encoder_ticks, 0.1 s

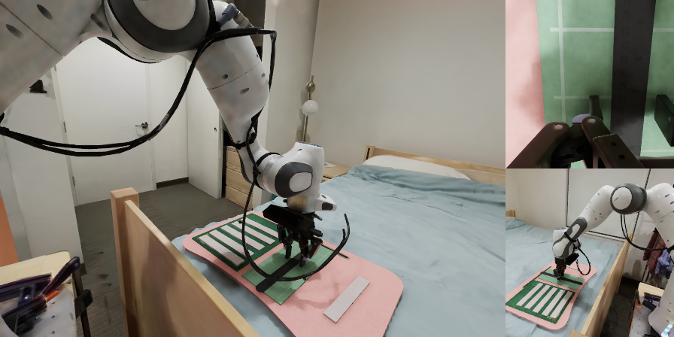R joints -9 44 2 -102 -3 146 -11, 646 -86 38, 1 -1 -100, -11 99 -1, 46. Camera 156 -421 458, 64 72 -26, 76 -65 7
1941,2546,2070,886,2012,3709,1925,46

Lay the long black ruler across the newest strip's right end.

1937,2545,2074,886,2015,3705,1921,5
